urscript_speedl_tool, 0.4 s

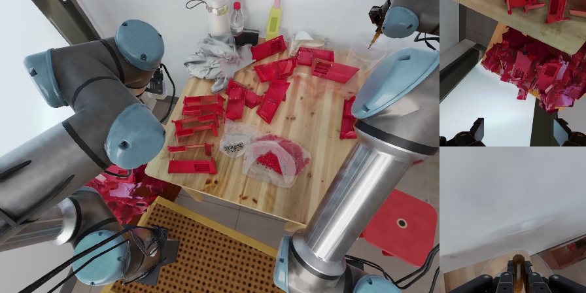R 555 589 722, 26 89 37, 82 0 -58, 14. L -325 481 349, -59 79 18, 3 24 -97, 88. Camera 921, -7 91 41, 100 8 0

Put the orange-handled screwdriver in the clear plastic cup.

speedl(in_tool([-0.065, -0.001, 0.119, 0.00, 0.00, 0.00]), a=5) # right
rq_move(255) # right
speedl(in_tool([0.000, 0.000, 0.000, 0.00, 0.00, 0.00]), a=5) # left
rq_move(1) # left
